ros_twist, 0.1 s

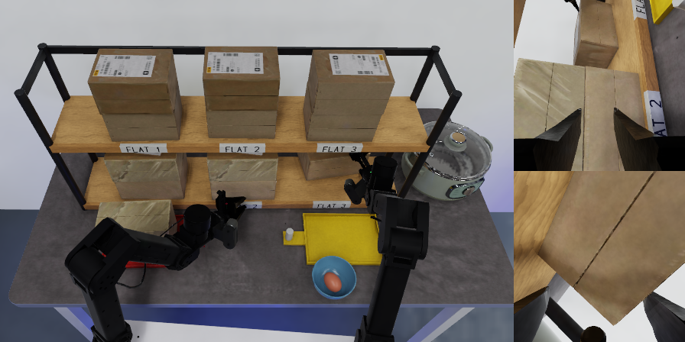R 569 -368 102, 93 -1 -38, 32 57 76, 89. L 371 13 133, 74 -64 -21, -29 -1 -96, 30. Camera -246 -16 1084, 61 -1 -79, 2 -100 2

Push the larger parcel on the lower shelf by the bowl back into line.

right_twist: {linear: {x: -0.037, y: 0.011, z: 0.002}, angular: {x: 0.21, y: 0.07, z: 0.02}}
right_gripper: {position: 0.088}
left_twist: {linear: {x: 0.000, y: 0.000, z: 0.000}, angular: {x: 0.00, y: 0.00, z: 0.00}}
left_gripper: {position: 0.030}
